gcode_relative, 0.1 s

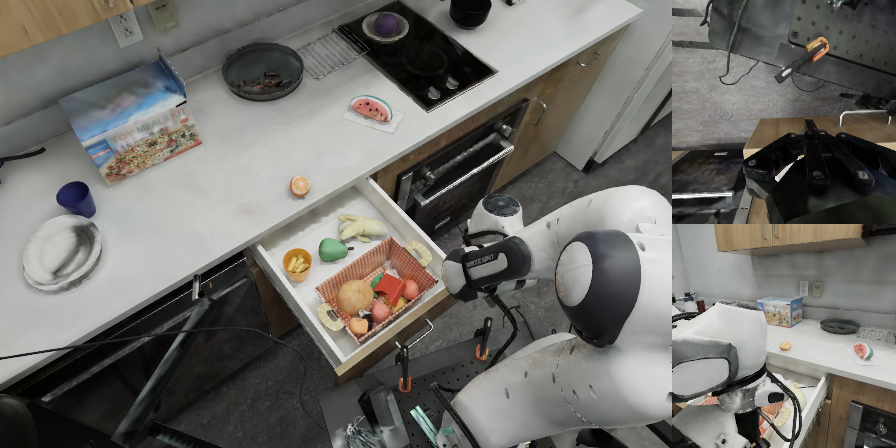R 273 -100 167, -9 2 -100, -29 96 4, 0. Camera -86 351 1239, 51 -17 -84, -32 -95 0

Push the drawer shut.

G91 G1 X-0.1 Y0.3 Z-3.2 A0.0 B0.0 C-0.1 S0.3
